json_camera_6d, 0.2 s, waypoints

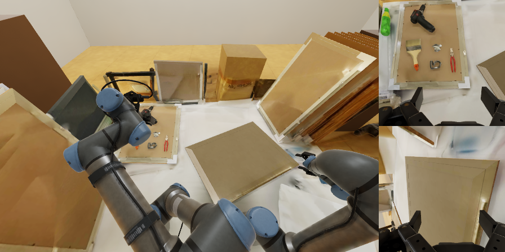R 711 230 952, -40 -5 92, 33 92 19, 88. L -240 -10 739, 1 23 97, 100 3 -2, 87. Camera 972, -1 -68 -73
{"right": {"position": [0.711, 0.230, 0.952], "rotation": [0.857, -0.378, 0.349, 0.328, 0.924, 0.194], "gripper": 0.088}, "left": {"position": [-0.240, -0.010, 0.739], "rotation": [0.033, -0.973, 0.230, 0.999, 0.029, -0.021], "gripper": 0.087}}

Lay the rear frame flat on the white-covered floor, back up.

{"right": {"position": [0.717, 0.205, 0.905], "rotation": [0.858, -0.380, 0.346, 0.333, 0.924, 0.189], "gripper": 0.088}, "left": {"position": [-0.240, -0.010, 0.739], "rotation": [0.033, -0.973, 0.230, 0.999, 0.029, -0.021], "gripper": 0.087}}
